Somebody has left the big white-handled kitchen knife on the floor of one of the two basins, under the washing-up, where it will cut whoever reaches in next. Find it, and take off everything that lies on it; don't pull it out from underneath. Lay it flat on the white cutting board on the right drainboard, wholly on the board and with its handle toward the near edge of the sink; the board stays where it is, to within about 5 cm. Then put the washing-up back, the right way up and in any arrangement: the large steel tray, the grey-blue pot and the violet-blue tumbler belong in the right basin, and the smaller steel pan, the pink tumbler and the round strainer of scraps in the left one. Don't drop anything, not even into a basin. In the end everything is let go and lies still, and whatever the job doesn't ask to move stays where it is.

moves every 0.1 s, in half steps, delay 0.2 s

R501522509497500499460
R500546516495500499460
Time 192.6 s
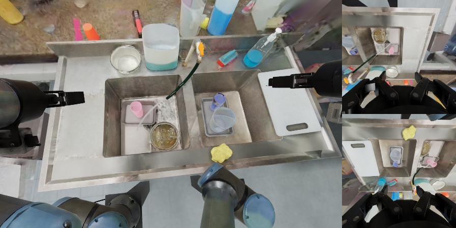C571 R585592311495588548401500489088 L431593295494589546400498491088

R499584531489502497460
R499602538486502496463
R500624548482502497479
R499632551482502497487
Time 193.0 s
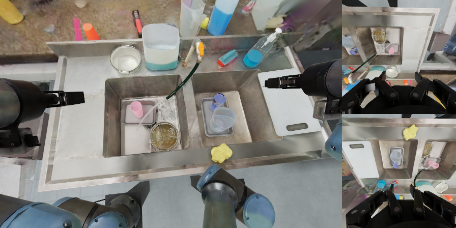C571 R585604316497590543401501490046 L431593295494589546400498491088

R500640553482502497500
R499640551482502497500
R499640551482502497500
R498640552481502495500
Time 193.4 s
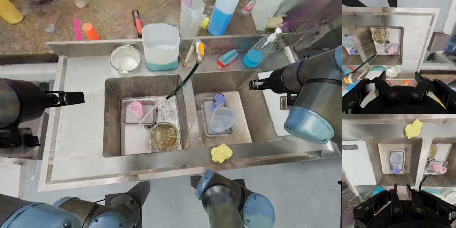C571 R585629326499595532400502491032 L431593295494589546400498491088

R499640551481502495500
R499640551481502495500
R498640549482502497500
R498640549482502497500
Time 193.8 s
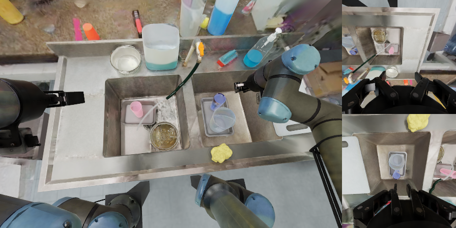C571 R585655335503598521400504492032 L431593295494589546400498491088

R500638553481504495500
R500638553481504495500
R500638553483502494500
R499638551484502496500
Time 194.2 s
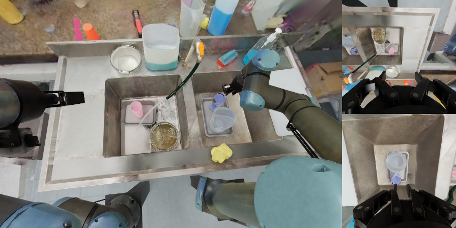C571 R585681345506599508400506493032 L431593295494589546400498491088

R499640551484502496500
R500640548484502496500
R501630538486502496500
R501618530489502497500
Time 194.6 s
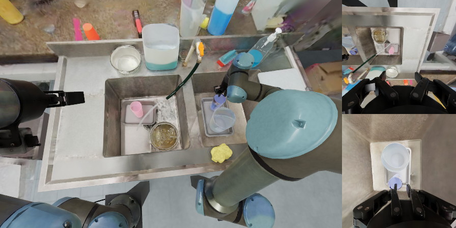C571 R585706354509600498401508493032 L431593295494589546400498491088

R503590517492500498500
R501570509
R501536502
R500516500
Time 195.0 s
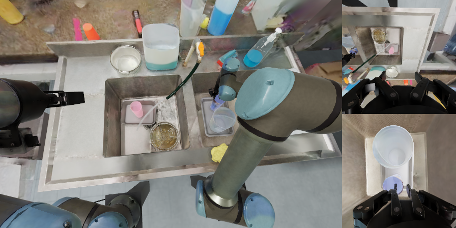C571 R585724358510599492401510493032 L431593295494589546400498491088

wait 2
R499508503
R499516505
R499522505
R498518504
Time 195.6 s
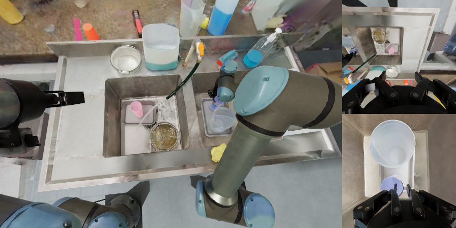C571 R585727358510599492401510493032 L431593295494589546400498491088

R499518503
R499520503
R500522500
R500520500
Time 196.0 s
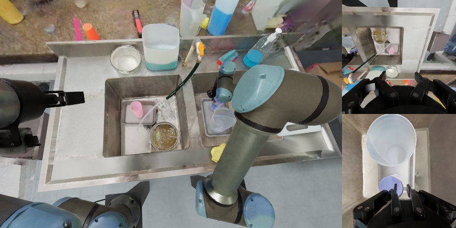C571 R585731359510599492401510493032 L431593295494589546400498491088

R502520499
R502522499
R502522499
R502516499
